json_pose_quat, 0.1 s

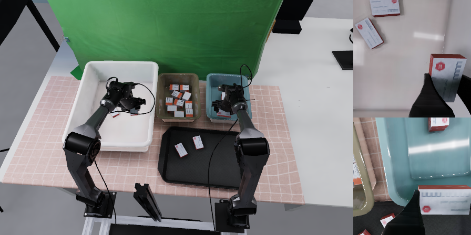R 439 -253 129, 21 -3 -98, -10 -99 1, 67. L 408 189 153, 23 -7 -97, 12 -99 9, 36. Camera -142 -46 1029, 51 3 -86, 6 -100 1
{"right": {"position": [0.439, -0.253, 0.129], "rotation": [0.010, 0.993, -0.049, 0.108], "gripper": 0.067}, "left": {"position": [0.408, 0.189, 0.153], "rotation": [0.040, 0.991, 0.064, 0.112], "gripper": 0.036}}

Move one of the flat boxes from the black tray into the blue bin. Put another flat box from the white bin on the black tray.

{"right": {"position": [0.502, -0.273, 0.122], "rotation": [0.002, 0.992, -0.019, 0.126], "gripper": 0.051}, "left": {"position": [0.393, 0.118, 0.199], "rotation": [0.065, 0.983, -0.049, 0.165], "gripper": 0.021}}
